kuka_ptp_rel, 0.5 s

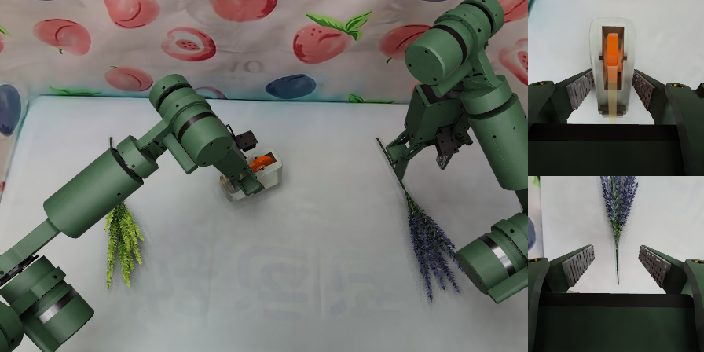R joints 157 -105 66 66 22 -135 29, 458 -280 121, -7 -5 -100, -16 99 -4, 70. L joints -135 -107 144 -69 -30 90 7, 511 21 51, 12 -29 -95, -93 -38 -1, 57. Camera 59 38 921, 46 -5 -89, -10 -99 0

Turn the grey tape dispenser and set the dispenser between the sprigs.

R: GRIP(72.0)
L: PTP_REL {A1 0.50, A2 1.08, A3 0.22, A4 -2.81, A5 -3.95, A6 2.74, A7 11.99}
L: GRIP(16.5)
